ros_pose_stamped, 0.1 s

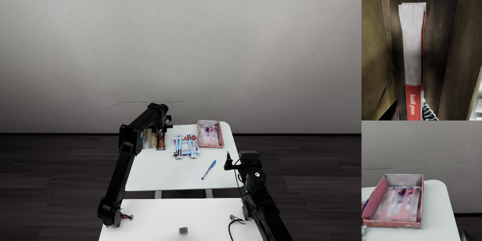R 239 -286 187, 97 3 -22, 0 -99 -10, 88. L 476 132 54, 2 7 -100, 3 -100 -7, 22. Camera -87 -9 863, 64 0 -77, -4 -100 -3
right_pose: {position: {x: 0.2388, y: -0.2859, z: 0.1867}, orientation: {x: -0.782, y: 0.030, z: -0.622, w: 0.040}}
right_gripper: {position: 0.0878}
left_pose: {position: {x: 0.4761, y: 0.1324, z: 0.0543}, orientation: {x: -0.999, y: -0.015, z: -0.009, w: 0.033}}
left_gripper: {position: 0.0217}

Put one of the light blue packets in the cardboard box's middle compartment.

right_pose: {position: {x: 0.2388, y: -0.2859, z: 0.1868}, orientation: {x: -0.782, y: 0.030, z: -0.622, w: 0.040}}
left_pose: {position: {x: 0.4677, y: 0.1257, z: 0.0811}, orientation: {x: -0.999, y: -0.012, z: -0.029, w: 0.029}}
left_gripper: {position: 0.0213}
